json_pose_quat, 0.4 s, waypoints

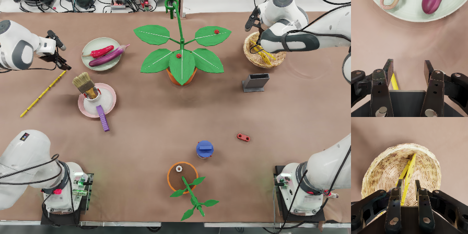R 690 -419 133, 29 -17 -94, 82 -47 34, 24. L 567 606 84, 19 -20 -96, -75 -66 -1, 46. Camera -84 17 1053, 35 1 -94, 0 -100 -1
{"right": {"position": [0.690, -0.419, 0.133], "rotation": [0.148, 0.852, 0.495, 0.085], "gripper": 0.024}, "left": {"position": [0.567, 0.606, 0.084], "rotation": [0.053, 0.902, -0.410, 0.128], "gripper": 0.046}}

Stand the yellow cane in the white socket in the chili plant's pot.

{"right": {"gripper": 0.023}, "left": {"position": [0.474, 0.715, 0.072], "rotation": [0.014, 0.952, -0.302, 0.052], "gripper": 0.045}}
